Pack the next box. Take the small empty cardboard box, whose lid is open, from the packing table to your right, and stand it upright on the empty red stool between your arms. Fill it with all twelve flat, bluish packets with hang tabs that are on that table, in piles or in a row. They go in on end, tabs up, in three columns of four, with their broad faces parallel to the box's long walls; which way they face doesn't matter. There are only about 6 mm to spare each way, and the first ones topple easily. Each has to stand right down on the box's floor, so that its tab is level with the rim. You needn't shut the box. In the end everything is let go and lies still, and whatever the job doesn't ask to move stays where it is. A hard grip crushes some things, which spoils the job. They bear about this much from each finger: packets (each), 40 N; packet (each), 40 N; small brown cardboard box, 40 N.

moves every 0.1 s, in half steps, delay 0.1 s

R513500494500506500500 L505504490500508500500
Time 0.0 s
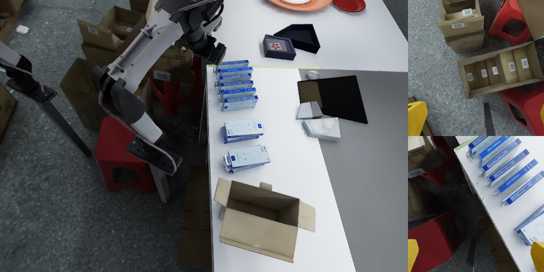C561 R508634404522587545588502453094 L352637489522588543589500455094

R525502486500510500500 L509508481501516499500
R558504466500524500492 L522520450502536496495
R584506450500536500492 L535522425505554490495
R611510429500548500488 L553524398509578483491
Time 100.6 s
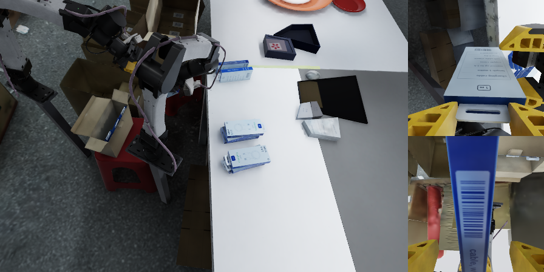C561 R472676411423561515482502402059 L455668414568573490572431488040

R550480501511496482500 L466506474515536511500
R580474508518492470500 L449504459522554515500
R615500534518480448500 L433498442529576517500
R632530550510472434500 L431484427535594514500
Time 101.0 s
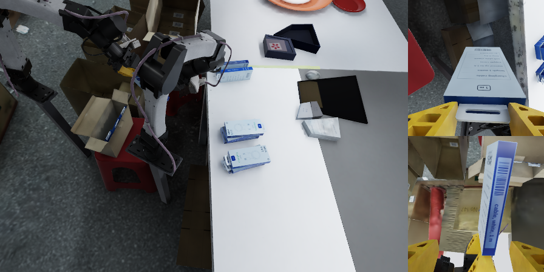C561 R479673412427565519483509402059 L446674411554583486578444471040

R642550560501468426495 L431470422536604510500
R647552561497470422495 L439464421535610506500
R651544562495474420490 L437474425535610509500
R653538564495476420490 L435486429535610512500
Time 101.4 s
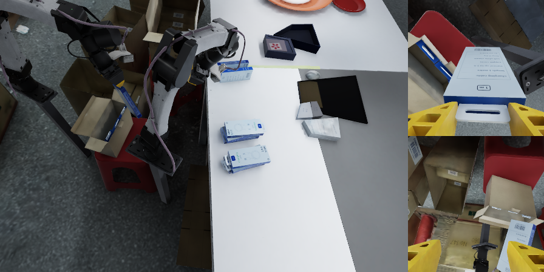C561 R500680424450585514500516401053 L430676400528594480560467427040

R657528568494480419490 L435496432536610513500
R660522568491484419490 L436498436538608514500
R660512571491488416491 L443508444535600512500
R662506571491492416495 L453520451531590510500
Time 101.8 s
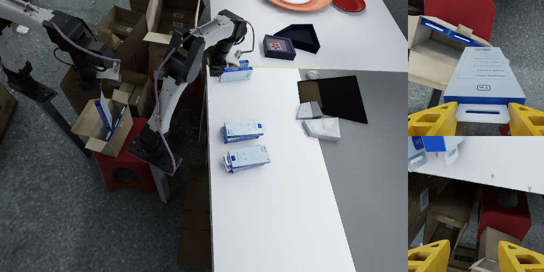C561 R520686435478597512513515402039 L416677389504599487519486403040

R647494561491496422500 L470536470524564505500
R634488551492500426500 L487550485515542502500
R602482534493502442500 L494550503510522499500
R575478523494502454500 L498546507507512499500
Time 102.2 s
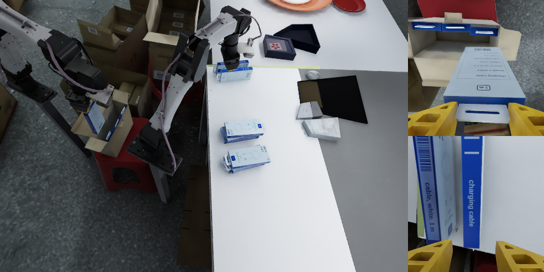C561 R541689447513599510521508403035 L408683381494600500480499402040

R550478511494502467500 L501526504504506499500
R535478509497502476500 L503510500
R525480507499502482500 L504502499
R521482508499502484500 L504502499
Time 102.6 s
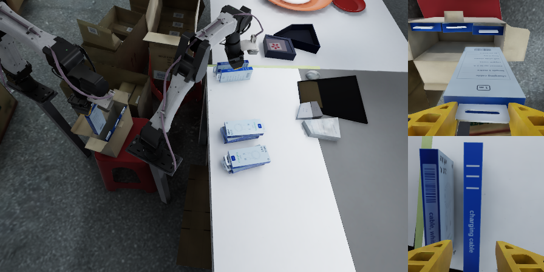C561 R548688449526596508521502402035 L408689382493600503476501403040

R517482506501502486500 L504502499
R517482506499502487500
R513484505501500489500
R510490502500500492500
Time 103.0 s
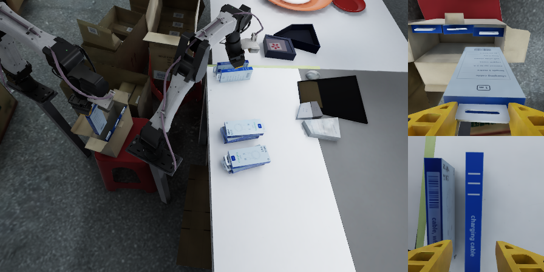C561 R550687450530595508521501402035 L408689382494600503476501403040

R504496499
R499498496
R497500497
R497500497
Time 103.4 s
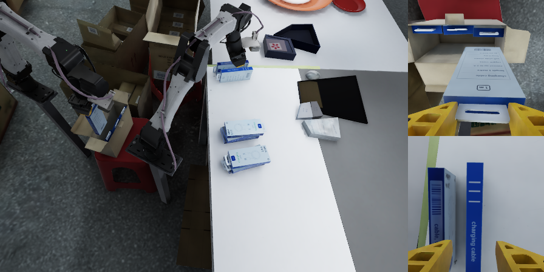C561 R551686450533594508521500402035 L408689382495600503475502403040

R497500497
R496498498
R497496500
R499494501
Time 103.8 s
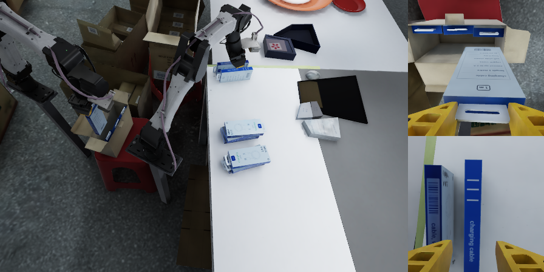C561 R551687450533594507521499402035 L408689382495600503475502403040

R500490500
R500490500
R500502500501502501500 L500510497
R501514499500502503500 L499518496499500499500
R503534497498502504500 L496526496
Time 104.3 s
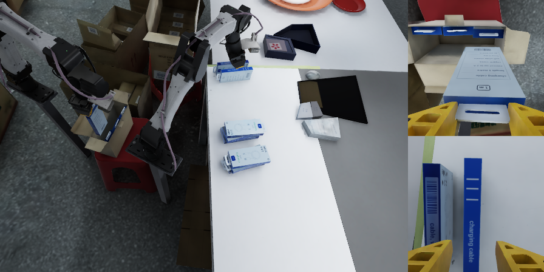C561 R551688450532594506521499402035 L408690382495600503475501403040

R506554495495502507500 L493528498
R503556492495502507500 L494526500
R503556497497500506500 L496526501
R499556496495500507500 L496526501
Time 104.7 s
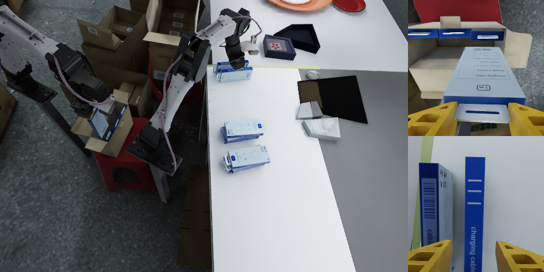C561 R551692450533594507521499402035 L408695382496600502475501403040

R500548497497500506500 L497526500
R500546497 L497524500
R500546497 L497522500
R501536499500500506495 L497514500
